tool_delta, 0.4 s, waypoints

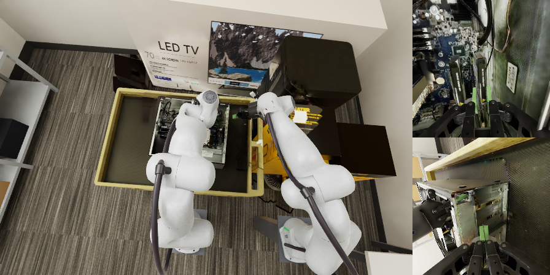R 174 1076 471, -74 67 8, 67 74 -8, 0. L 25 1126 509, 2 98 19, 11 -19 98, 17. Camera 1218, 0 95 30, 100 0 0

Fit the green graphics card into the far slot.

R500489510 L500498503501500500513
